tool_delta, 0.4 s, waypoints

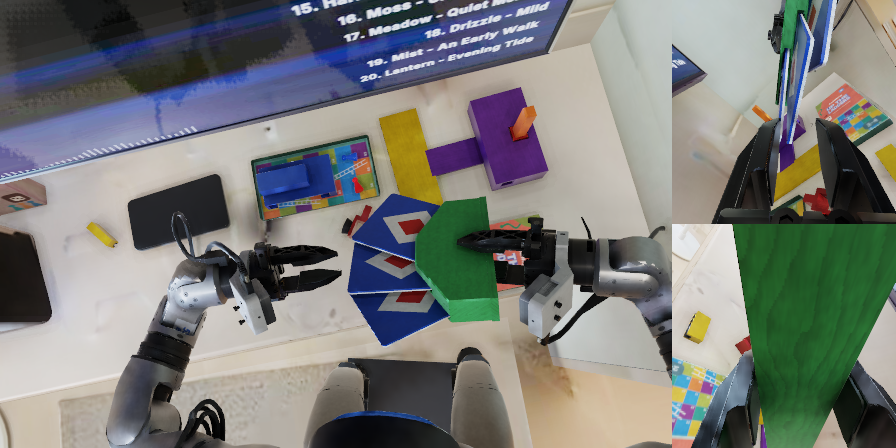R 71 687 90, -96 24 11, -12 -77 62, 35. L -89 710 84, 99 -2 12, 10 67 -74, 24. Camera 850, -11 98 18, 99 12 0

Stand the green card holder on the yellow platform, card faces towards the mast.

R437547537508443471465 L496487514515482510531
